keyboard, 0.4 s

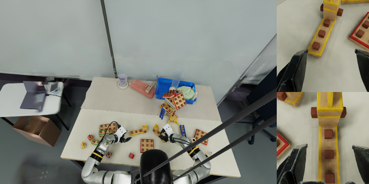R 204 962 433, -45 72 53, 77 0 64, 56. L -43 921 408, 69 54 48, 58 -1 -82, 55. Camera 1016, 2 75 66, 100 -3 0

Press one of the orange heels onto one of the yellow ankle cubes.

L> a44 r11 s31 q10
